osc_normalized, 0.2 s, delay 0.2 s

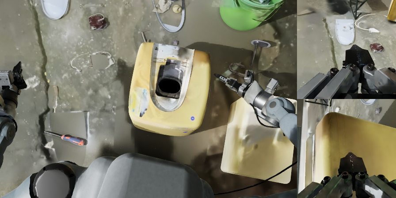R 508 -180 298, 42 78 -45, 6 -53 -85, 0. L 337 568 433, 88 24 -42, 26 -97 0, 0. Camera 104 17 1443, 20 5 -98, 23 -97 0

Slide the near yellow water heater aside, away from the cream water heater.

[-0.179, -0.021, -0.007, -0.043, 0.079, -0.201, 1.00, 0.000, 0.000, 0.000, 0.000, 0.000, 0.000, 1.00]
